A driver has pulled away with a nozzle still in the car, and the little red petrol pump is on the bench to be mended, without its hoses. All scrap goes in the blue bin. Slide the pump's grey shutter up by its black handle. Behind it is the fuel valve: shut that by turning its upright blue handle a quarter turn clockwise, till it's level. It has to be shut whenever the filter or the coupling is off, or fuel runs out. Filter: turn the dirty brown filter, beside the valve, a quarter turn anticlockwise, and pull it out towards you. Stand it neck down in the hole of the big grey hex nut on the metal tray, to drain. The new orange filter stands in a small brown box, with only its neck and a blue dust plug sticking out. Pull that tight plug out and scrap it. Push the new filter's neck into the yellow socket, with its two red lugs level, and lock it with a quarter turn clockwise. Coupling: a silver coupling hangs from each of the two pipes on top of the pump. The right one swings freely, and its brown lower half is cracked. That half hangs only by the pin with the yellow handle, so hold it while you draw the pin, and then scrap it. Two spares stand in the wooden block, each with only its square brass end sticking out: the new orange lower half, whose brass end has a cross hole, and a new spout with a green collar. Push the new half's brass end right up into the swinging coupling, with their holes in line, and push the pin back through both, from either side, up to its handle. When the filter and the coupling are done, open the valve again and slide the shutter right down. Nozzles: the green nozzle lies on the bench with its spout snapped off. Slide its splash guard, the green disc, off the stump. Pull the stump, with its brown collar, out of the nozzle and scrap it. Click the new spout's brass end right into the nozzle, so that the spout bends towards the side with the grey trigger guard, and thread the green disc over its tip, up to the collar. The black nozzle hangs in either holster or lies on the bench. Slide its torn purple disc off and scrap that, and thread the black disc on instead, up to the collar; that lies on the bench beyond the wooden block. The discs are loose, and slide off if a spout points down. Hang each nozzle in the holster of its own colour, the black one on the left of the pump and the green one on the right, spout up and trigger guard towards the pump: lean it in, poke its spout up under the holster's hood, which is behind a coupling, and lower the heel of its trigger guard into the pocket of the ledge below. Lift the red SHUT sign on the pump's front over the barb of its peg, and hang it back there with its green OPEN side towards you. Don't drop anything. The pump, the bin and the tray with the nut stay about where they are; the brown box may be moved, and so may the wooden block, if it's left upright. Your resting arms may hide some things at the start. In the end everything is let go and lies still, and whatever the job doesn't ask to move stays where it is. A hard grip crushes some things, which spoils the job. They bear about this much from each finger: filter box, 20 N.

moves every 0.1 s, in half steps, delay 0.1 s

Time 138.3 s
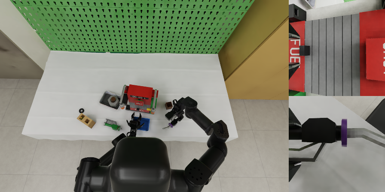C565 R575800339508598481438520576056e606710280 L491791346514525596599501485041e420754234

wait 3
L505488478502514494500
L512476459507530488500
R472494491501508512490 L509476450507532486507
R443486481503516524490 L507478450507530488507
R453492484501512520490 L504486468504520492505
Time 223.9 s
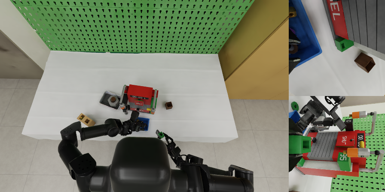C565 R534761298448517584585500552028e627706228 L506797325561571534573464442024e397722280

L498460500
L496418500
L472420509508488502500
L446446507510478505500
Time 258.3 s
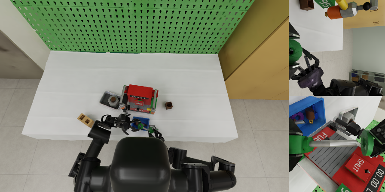C565 R519776309459528587569447550028e617725237 L501749309594535496497497400043e414752237

hold
hold
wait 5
L502506498500498502490
L506510498
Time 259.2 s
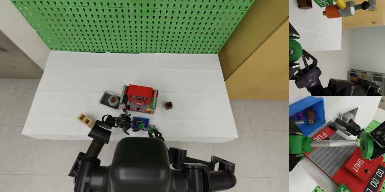C565 R519776309459528587569447550028e617725237 L501750309593536496497497400043e414752237

L506510494500500502490
L506510496
L506510496
L506510496
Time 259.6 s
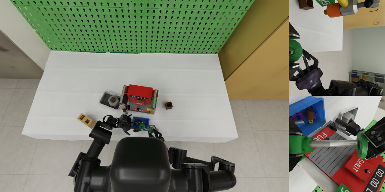C565 R519776309459528587569447550028e617725237 L502751309593536497497497400043e414752237

L506508494
L508510494
L510510495
L510508497
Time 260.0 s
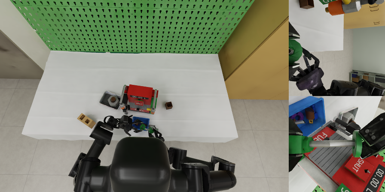C565 R519776309459528587569447550028e617725237 L504753308593537497497497400043e414752236

L510508497
L510510497
L508508496
L508508494
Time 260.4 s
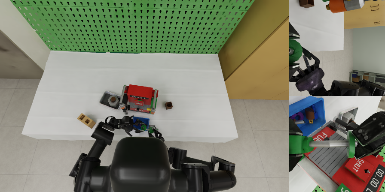C565 R519776309459528587569447550028e617725237 L505755308593537496497497400043e415752236

L510510495
L510508495
L510508497
L510510497
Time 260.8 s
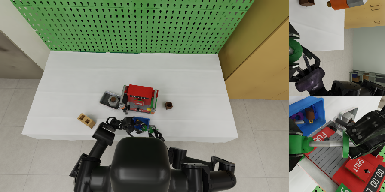C565 R519776309459528587569447550028e617725237 L507756307593537497497497400043e416753235

L510508497
L510508495
L510510495
L508510494
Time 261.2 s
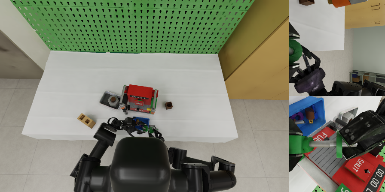C565 R519776309459528587569447550028e617725237 L509758306593537496497497400043e417753235

L510508497
L512510497
L510508497
L508508498
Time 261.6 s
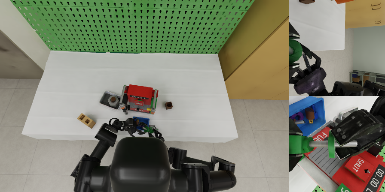C565 R519776309459528587569447550028e617725237 L511760306593537496497497400043e417753234

L508510500
L508510500
L508510500
L510510503
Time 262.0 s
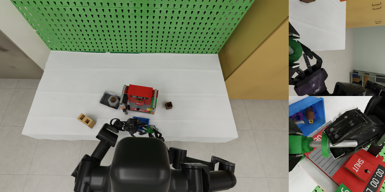C565 R519776309459528587569447550028e617725237 L512762306593537496497497400043e418753234

L508508502
L508508502
L508510502
L508508502
